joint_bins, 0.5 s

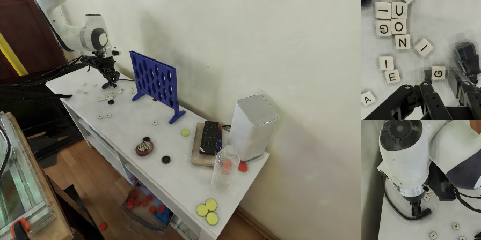R joints 20 56 9 -100 -17 152 30, 534 313 21, -1 0 -100, -20 98 0, 29. Camera 186 -575 569, 50 52 -69, 70 -71 -3

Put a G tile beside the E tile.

128 129 128 129 128 128 128 82
